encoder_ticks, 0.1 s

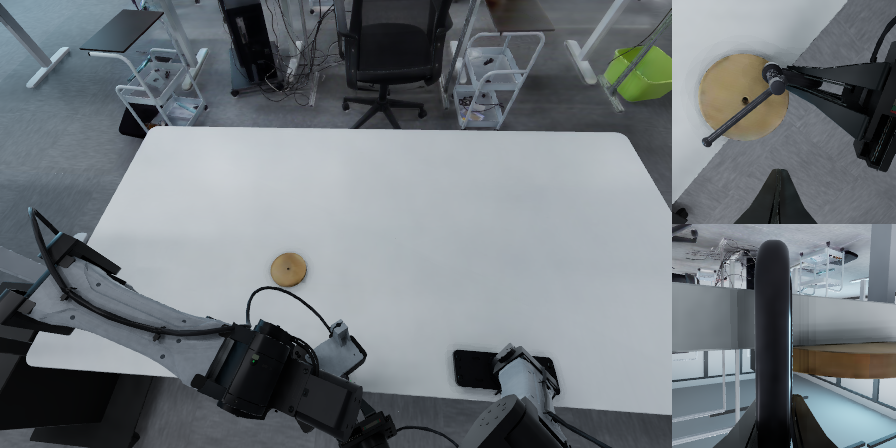R joints 131 126 67 -60 65 -60, -66 2 33, 82 44 -36, -48 88 -3, 13. L joints -106 77 63 -64 -3 -60, -64 55 144, -1 -21 -98, -71 -69 15, 0. Camera -81 1 723, 50 8 -86, 8 -100 -4
3537,3480,2805,1363,2791,1363,13,842,2925,2766,1317,2013,1361,0

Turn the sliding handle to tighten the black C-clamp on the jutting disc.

3535,3494,2813,1372,2820,1367,0,841,2919,2766,1317,2011,1356,0
